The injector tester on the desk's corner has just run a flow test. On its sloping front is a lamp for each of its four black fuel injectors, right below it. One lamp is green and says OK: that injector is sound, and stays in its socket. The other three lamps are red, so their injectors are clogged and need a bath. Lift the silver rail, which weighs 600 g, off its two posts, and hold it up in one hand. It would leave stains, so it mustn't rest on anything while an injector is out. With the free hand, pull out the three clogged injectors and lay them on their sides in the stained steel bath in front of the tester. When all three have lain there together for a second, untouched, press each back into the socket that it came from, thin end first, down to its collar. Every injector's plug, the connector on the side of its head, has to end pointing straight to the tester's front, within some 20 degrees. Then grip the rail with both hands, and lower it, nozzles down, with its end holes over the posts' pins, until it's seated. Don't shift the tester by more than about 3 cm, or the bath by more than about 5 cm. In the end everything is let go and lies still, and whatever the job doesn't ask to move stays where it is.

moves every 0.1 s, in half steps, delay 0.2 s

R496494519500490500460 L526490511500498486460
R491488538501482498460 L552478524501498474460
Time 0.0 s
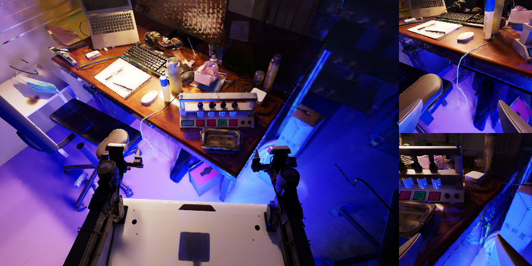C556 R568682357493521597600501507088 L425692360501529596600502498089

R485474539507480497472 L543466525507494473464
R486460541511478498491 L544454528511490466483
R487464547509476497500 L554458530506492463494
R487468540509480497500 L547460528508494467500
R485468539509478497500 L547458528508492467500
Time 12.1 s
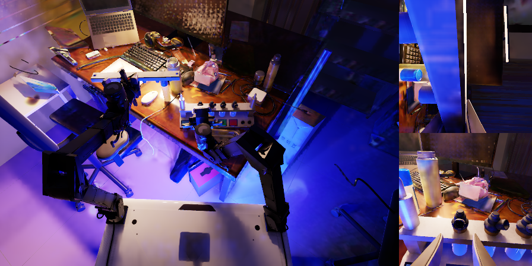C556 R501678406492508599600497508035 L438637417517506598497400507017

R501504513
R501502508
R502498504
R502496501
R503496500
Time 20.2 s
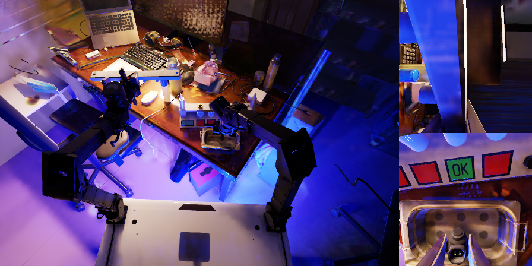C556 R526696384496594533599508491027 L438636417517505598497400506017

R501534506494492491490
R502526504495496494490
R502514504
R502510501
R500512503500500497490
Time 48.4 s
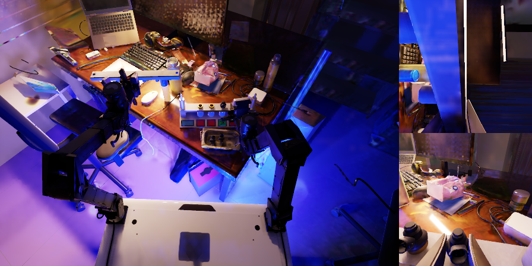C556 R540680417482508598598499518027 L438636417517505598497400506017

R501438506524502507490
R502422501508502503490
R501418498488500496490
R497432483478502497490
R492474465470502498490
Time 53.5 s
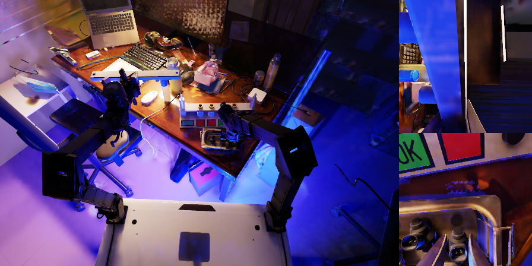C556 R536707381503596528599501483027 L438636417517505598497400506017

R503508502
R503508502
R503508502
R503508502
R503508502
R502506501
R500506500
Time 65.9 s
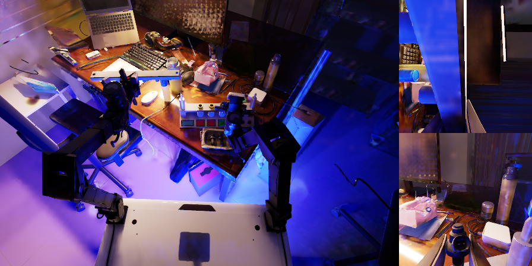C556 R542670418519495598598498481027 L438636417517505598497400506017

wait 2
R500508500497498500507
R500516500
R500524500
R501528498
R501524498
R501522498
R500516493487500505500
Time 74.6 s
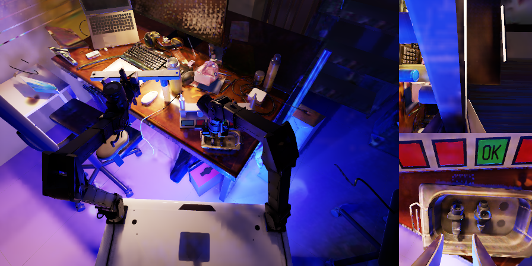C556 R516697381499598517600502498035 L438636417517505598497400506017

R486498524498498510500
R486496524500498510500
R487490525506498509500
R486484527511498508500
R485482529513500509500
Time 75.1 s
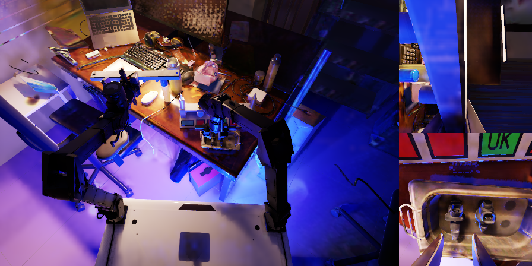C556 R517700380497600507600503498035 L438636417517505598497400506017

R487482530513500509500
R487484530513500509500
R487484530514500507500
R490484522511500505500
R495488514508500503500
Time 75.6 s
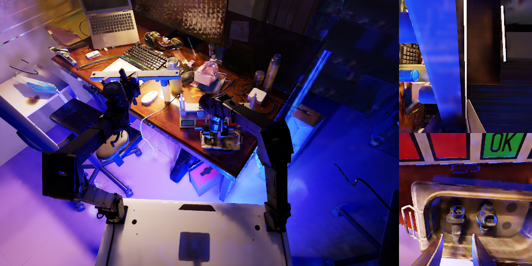C556 R515699382494599510600506498035 L438636417517505598497400506017

R499492509
R501496506
hold
hold
hold
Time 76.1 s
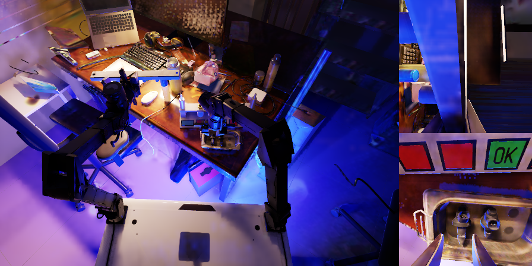C556 R514698383493599513600507499035 L438636417517505598497400506017

hold
R500512503497502500500
R499522504494502501500
R500532503493502500500
R498534499491502499500
R497532498491502499500
R497530498493502500500
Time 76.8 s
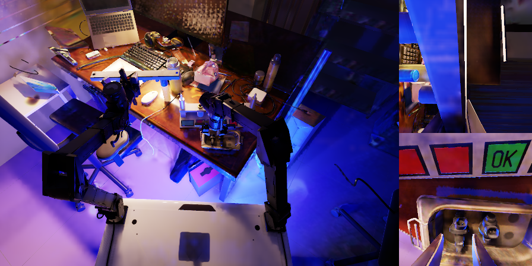C556 R515702385494599511600506497035 L438636417517505598497400506017

R497524498494500498500
R498516496
R499518494
R499518494494502498500
R499524494494502498500
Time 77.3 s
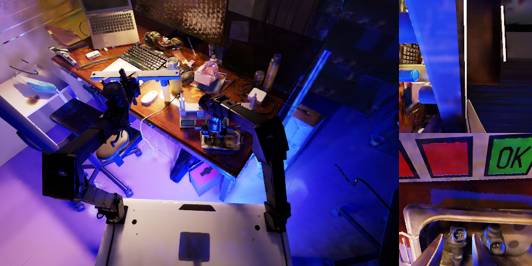C556 R515706385496600508600504497035 L438636417517505598497400506017

R499522494494500498500
R498514496
R499510494
R498506496
R498506496
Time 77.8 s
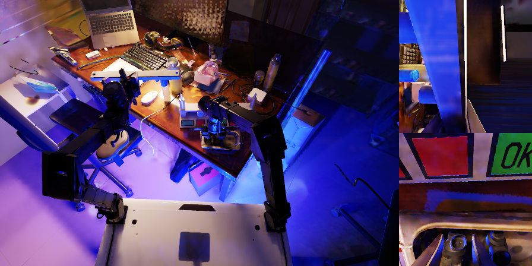C556 R515708385497600507600503497035 L438636417517505598497400506017

R498506496
R498506496
R500504497
hold
hold
R501500498498500499465
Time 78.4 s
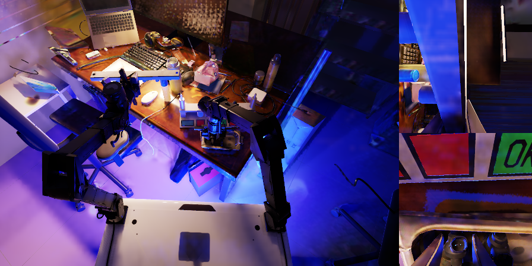C556 R515709384497600506600504497035 L438636417517505598497400506017

R501500498498500499465
R500500500500500500473
R500500500500500500474
R500500500500500500474
R500484500503500502490
R501468498507500505490
R500454497510500507490
R498450499511500508490
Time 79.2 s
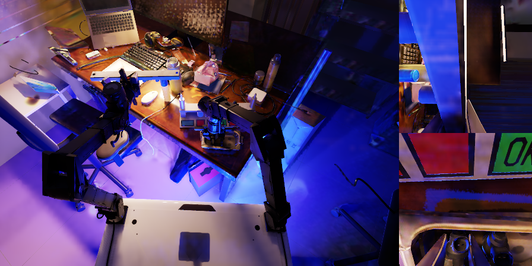C556 R515707384496600506600504497027 L438636417517505598497400506017

R498440499514500507490
R498426499520500509490
R499424502530502502490
R500432510539506493490
R501440516544508486490
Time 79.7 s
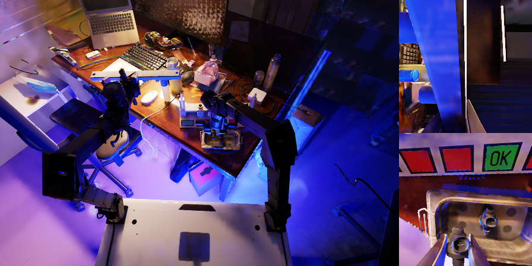C556 R515692383491598520599510498027 L438636417517505598497400506017

R503438519544510486490
R504442522545512488490
R504448525547510489490
R505456531547510492490
R504456537549510493490
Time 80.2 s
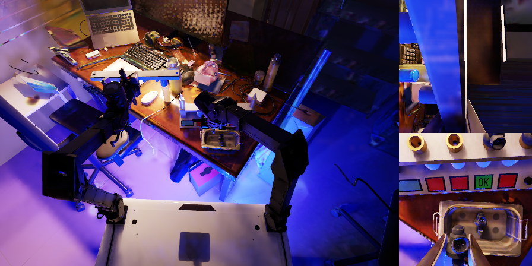C556 R515678386503585553600500495027 L438636417517505598497400506017

R503458538551510494490
R503462538551508494490
R501464540549508495490
R500462542549506495490
R501462540551506497490
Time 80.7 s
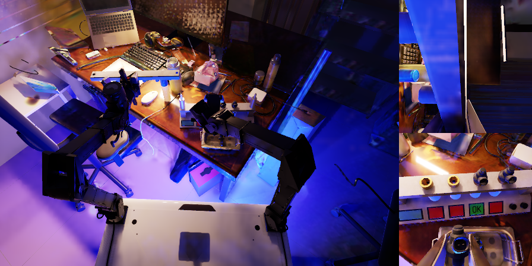C556 R515673393510562578599496490026 L438636417517505598497400506017

R503460541551508497490
R503458538551508497490
R501460537551508497490
R500464534551506497490
R502462536551506497490
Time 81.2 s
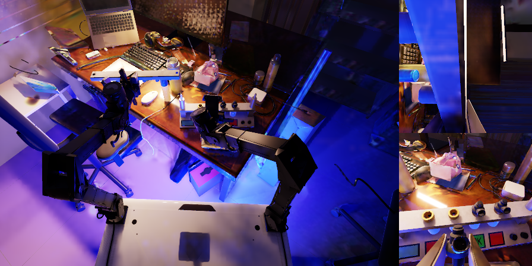C556 R515668399514534593599495487026 L438636417517505598497400506017

R505460542551508497490
R506460548550508498490
R506472555536506501490
R504480557520504502490
R501486552513500502490
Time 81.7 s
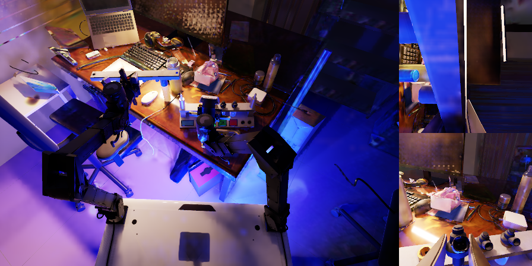C556 R514665409518501598598496482026 L438636417517505598497400506017

R500492539509500501490
R500502522506498502490
R498506510505498503490
R498508506505500503490
R499506504505500503490
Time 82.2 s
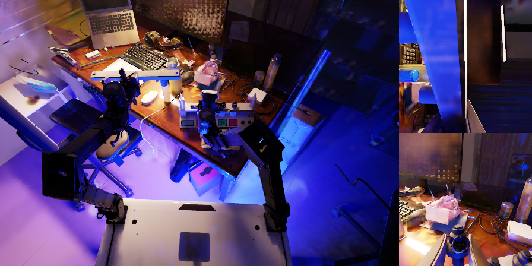C556 R515667417519498598598496481026 L438636417517505598497400506017

R501502506507500505490
R501500506507500505490
R501502506505500503490
R501500506505500503490
R500496503505500503490
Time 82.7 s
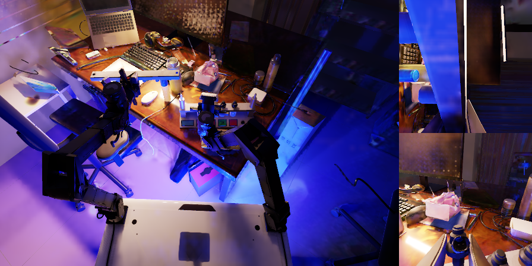C556 R515672418519497598598496481026 L438636417517505598497400506017

R502490501505500503490
R502486501507500505490
R502488501505500503490
R500488500505498503490
R500490500
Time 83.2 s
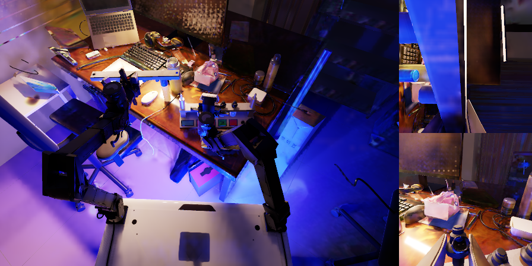C556 R515672418519497598598496481026 L438636417517505598497400506017

R500490500
R502494501
R500496500
hold
R500500497502500504507
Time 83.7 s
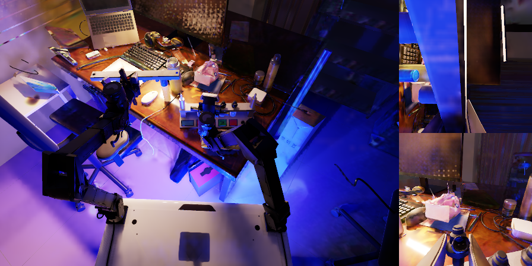C556 R515671419518495598598498481027 L438636417517505598497400506017

R499504494501500508500
R498514496501500506500
R498522496
R498528499
R498528499
R497520493487500505500
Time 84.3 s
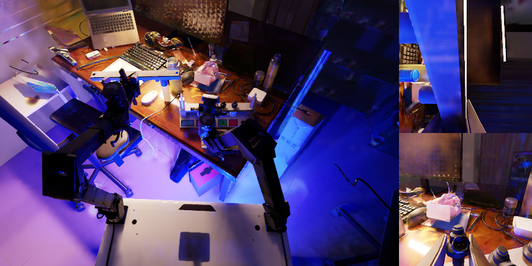C556 R515674418518495598598500482027 L438636417517505598497400506017

R498514489473500508500
R498512486463500508500
R497516483461500507500
R496522488469500505500
R497528491479500502500
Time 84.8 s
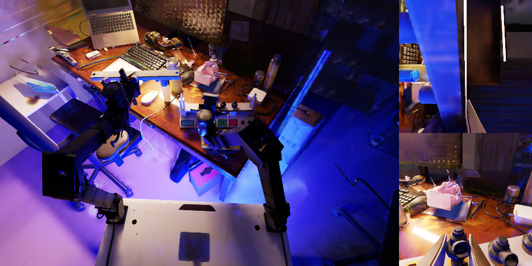C556 R515675417517514598598502482027 L438636417517505598497400506017

R497532493481500499500
R499532492481500499500
R499528494483500500500
R499530494483498500500
R499528492485498497500
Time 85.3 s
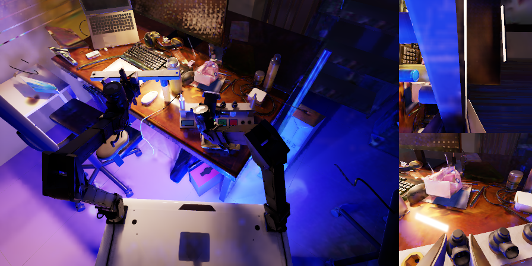C556 R515678417517525595598504481027 L438636417517505598497400506017

R499526492488498496500
R499526492489498495500
R499526492492498494500
R499526492492498494500
R499526492492498494500
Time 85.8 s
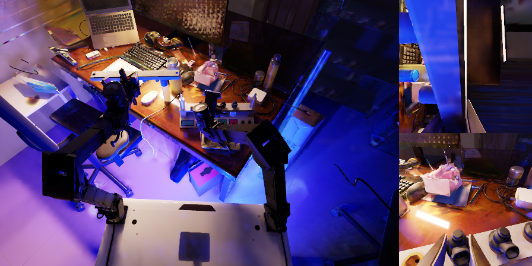C556 R515679417517528595598505481027 L438636417517505598497400506017

R499526492492498494500
R499524492492498494500
R497520493492498494500
R498514496495498497500
R501506498
R501506498
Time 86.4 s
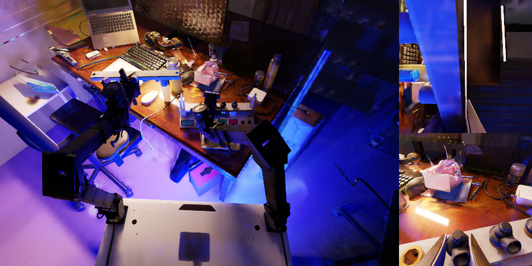C556 R515681416516530594598503482027 L438636417517505598497400506017

R501506498
R500506500
R500506500
R501506498
hold
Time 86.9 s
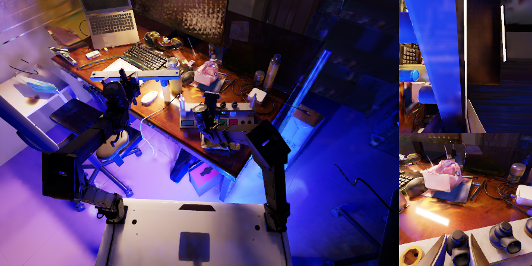C556 R515681416516530594598503482027 L438636417517505598497400506017

hold
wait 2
R500506497498500496490
R501514496497500493490
R501516496497500493490
R501520496496500492490
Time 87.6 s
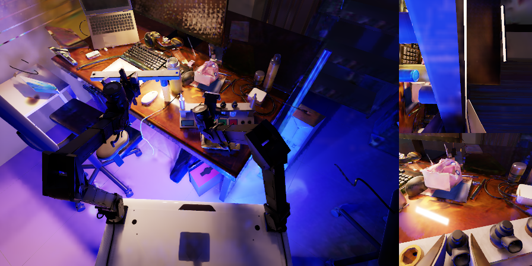C556 R515681416516530594598503482027 L438636417517505598497400506017

R500526493494500491490
R500530493492498490490
R500530493492498490490
R502528494491498492490
R502530494491498492490
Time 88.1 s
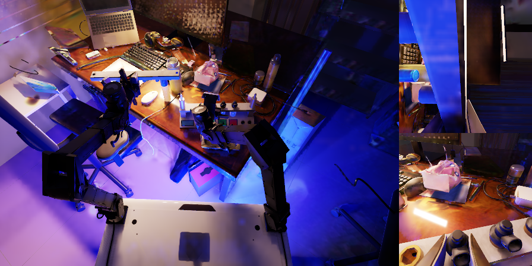C556 R515681416518528594598501481027 L438636417517505598497400506017

R502530494490498493490
R500528493490498493490
R500530493490498493490
R502530494490498493490
R502528494490498493490
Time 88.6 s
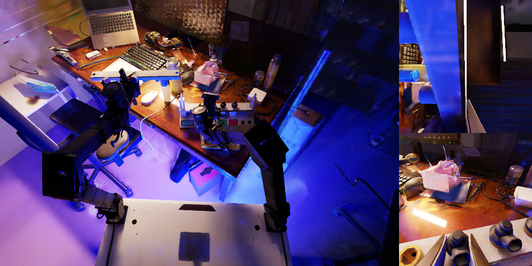C556 R515681416518528594598501481027 L438636417517505598497400506017

R500530493490498493490
R500530493490498493490
R502528494490498493490
R502528494490496493490
R500530493490496493490
R501510496495498497514
R501492498498500499508
R502480504
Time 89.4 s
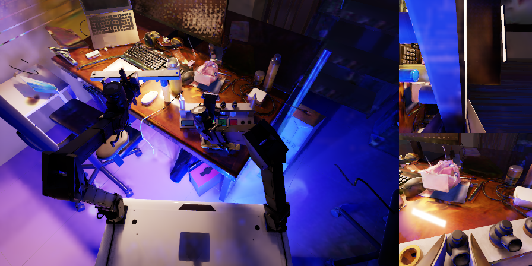C556 R514684416518531593598497482030 L438636417517505598497400506017

R498480506505500503500
R494470491507498505500
R489462473507496505500
R490450454503494507500
R496440446501494508500
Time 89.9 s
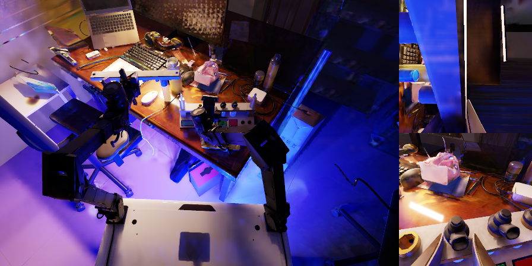C556 R513684410517534593599494485035 L438636417517505598497400506017

R499438460505496511500
R513456470493500514500
R528472471477502516500
R536476469470502515500
R535480471467502516500
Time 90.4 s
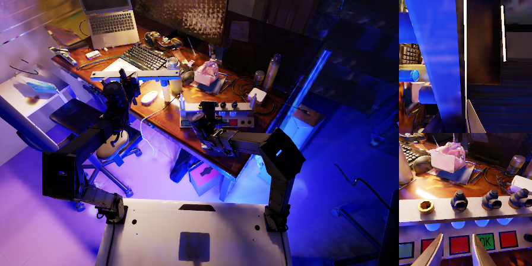C556 R514681399511546588599493491035 L438636417517505598497400506017

R532484471467502516500
R531484473468502514500
R528486478468502514500
R523490482470502515500
R516498487470500515500
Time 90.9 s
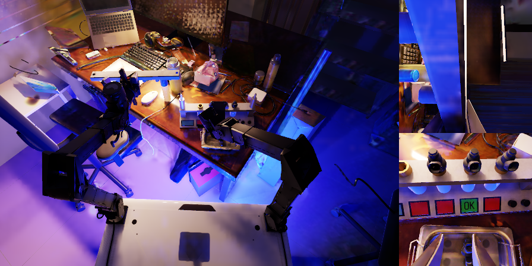C556 R523685388507578563600496494035 L438636417517505598497400506017

R510502492470498515500
R503510502472498512500
R497512508478498511500
R495508514485498511500
R495492521499498509500
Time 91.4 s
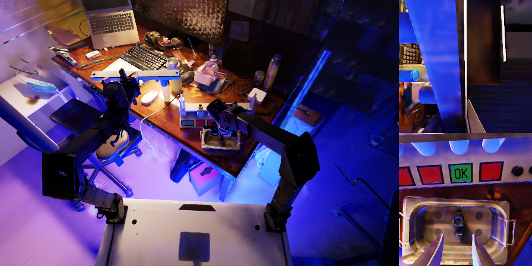C556 R526694382501594535600501495035 L438636417517505598497400506017

R494488523501498508500
R495490525500500507500
R495494525500500507500
R497494525500500507500
R495492525500498507500
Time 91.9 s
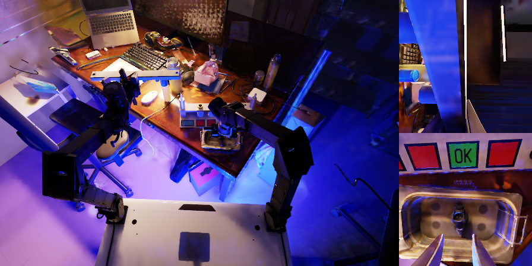C556 R526697381498597525600502497035 L438636417517505598497400506017

R495494525500498507500
R495490525504500508500
R495484528510500507500
R494480530514502505500
R496478531514502505500
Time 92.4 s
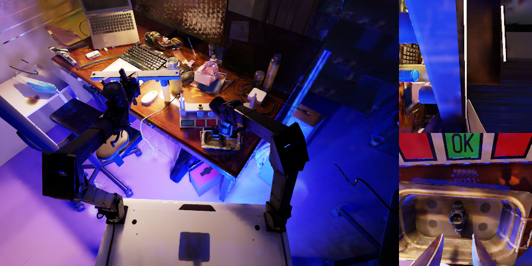C556 R526700380496599517600504498035 L438636417517505598497400506017

R497478532514502505500
R497480532514502505500
R498484523510502502500
R500488514507500500500
R499492509
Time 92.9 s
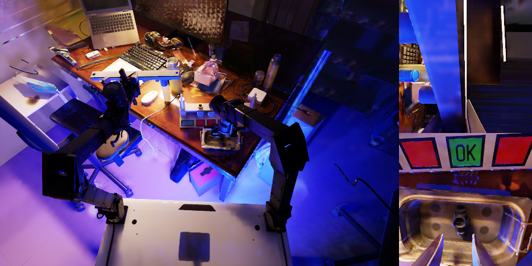C556 R525699383495598520600506498035 L438636417517505598497400506017

R499496504
R500496503
hold
hold
hold
